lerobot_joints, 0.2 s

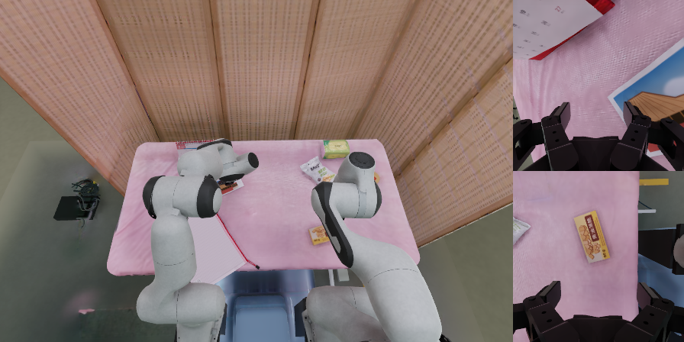R joints -1 -40 1 -154 1 112 46, 325 -249 306, -3 0 -100, -100 3 3, 85. L joints 2 34 -13 -114 66 127 -91, 594 250 47, 15 61 -78, -20 -75 -63, 62. Camera -92 34 1256, 52 0 -85, 2 -100 1
{"right_j1.pos": -0.9, "right_j2.pos": -40.2, "right_j3.pos": 1.0, "right_j4.pos": -154.1, "right_j5.pos": 1.0, "right_j6.pos": 112.4, "right_j7.pos": 45.9, "right_grip.pos": 100, "left_j1.pos": 1.8, "left_j2.pos": 34.4, "left_j3.pos": -13.2, "left_j4.pos": -114.0, "left_j5.pos": 65.7, "left_j6.pos": 127.2, "left_j7.pos": -90.9, "left_grip.pos": 73}

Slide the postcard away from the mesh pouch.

{"right_j1.pos": -0.9, "right_j2.pos": -40.2, "right_j3.pos": 1.0, "right_j4.pos": -154.1, "right_j5.pos": 1.0, "right_j6.pos": 112.4, "right_j7.pos": 45.9, "right_grip.pos": 100, "left_j1.pos": -2.6, "left_j2.pos": 37.6, "left_j3.pos": -14.6, "left_j4.pos": -108.4, "left_j5.pos": 62.1, "left_j6.pos": 121.6, "left_j7.pos": -93.4, "left_grip.pos": 73}
